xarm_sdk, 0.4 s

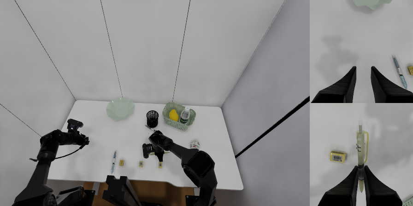R 255 -93 66, 3 -9 -100, 98 21 1, 9. L 265 329 190, 45 -12 -89, -26 -97 0, 24. Camera -83 -67 965, 63 2 -78, 5 -100 2
right.set_servo_cartesian([254.8, -92.5, 65.8, 179.4, 5.6, 102.1])
right.set_gripper_position(78)
left.set_servo_cartesian([265.5, 328.7, 190.4, -179.9, -27.7, -15.1])
left.set_gripper_position(204)

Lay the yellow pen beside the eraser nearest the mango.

right.set_servo_cartesian([226.5, -66.1, 61.9, 177.9, 9.9, 149.9])
right.set_gripper_position(28)
left.set_servo_cartesian([265.6, 329.0, 190.3, -179.9, -27.7, -15.1])
left.set_gripper_position(212)
